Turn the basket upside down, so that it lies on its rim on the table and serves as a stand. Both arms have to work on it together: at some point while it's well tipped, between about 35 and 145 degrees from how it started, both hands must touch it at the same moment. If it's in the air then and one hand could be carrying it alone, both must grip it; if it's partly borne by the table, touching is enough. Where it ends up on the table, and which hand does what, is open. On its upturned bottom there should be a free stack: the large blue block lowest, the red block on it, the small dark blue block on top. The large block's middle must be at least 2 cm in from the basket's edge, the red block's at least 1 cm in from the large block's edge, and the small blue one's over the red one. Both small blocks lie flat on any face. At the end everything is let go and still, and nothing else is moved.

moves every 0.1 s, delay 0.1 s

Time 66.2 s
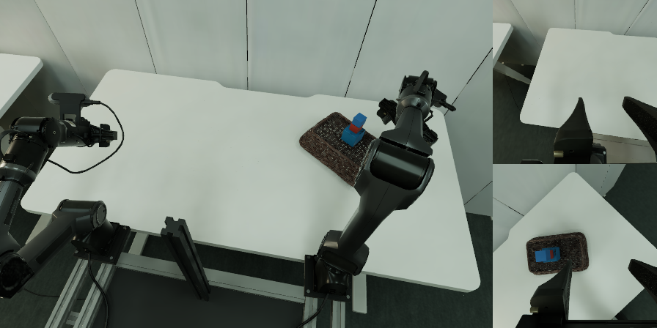C555 R604670393530591528561504421099 L401659383503578563600501495069

hold
hold
hold
hold
hold
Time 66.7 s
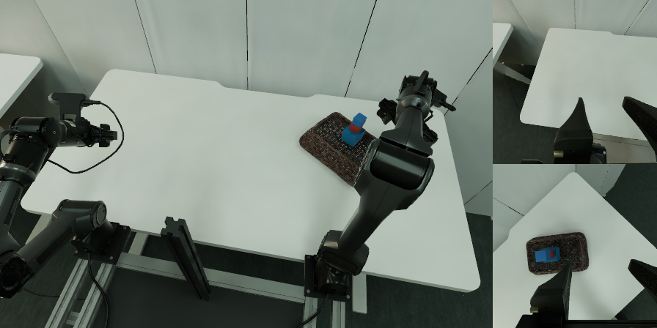C555 R604670393530591528561504421099 L401659383503578563600501495069

hold
hold
hold
hold
hold
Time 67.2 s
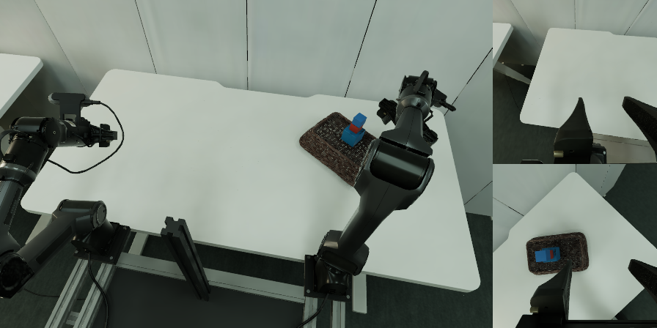C555 R604670393530591528561504421099 L401659383503578563600501495069

done
